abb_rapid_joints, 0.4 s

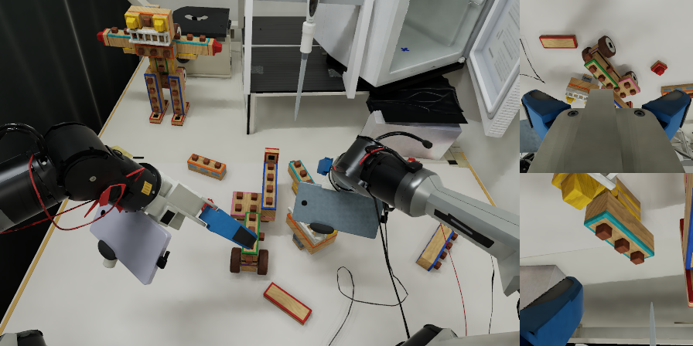R joints 29 75 -51 -35 46 23, 363 -229 141, 59 -18 -79, 28 96 -2, 65. L joints -53 73 -67 0 64 -56, 214 25 184, 26 -39 -89, 66 74 -13, 52. Camera -136 -16 705, 66 -5 -75, -3 -100 5
T_ROB_R: MoveAbsJ [29.4,74.5,-51.1,-35.0,46.0,23.2], vmax, fine, tool0;
T_ROB_R: g_MoveTo 65.4;
T_ROB_L: MoveAbsJ [-53.0,73.2,-66.7,0.4,64.3,-56.0], vmax, fine, tool0;
T_ROB_L: g_MoveTo 52.4;

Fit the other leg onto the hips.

T_ROB_R: MoveAbsJ [18.8,73.8,-47.1,-28.9,41.3,14.2], vmax, fine, tool0;
T_ROB_R: g_MoveTo 66.2;
T_ROB_L: MoveAbsJ [-56.0,78.1,-69.3,-0.9,65.0,-67.8], vmax, fine, tool0;
T_ROB_L: g_MoveTo 53.2;
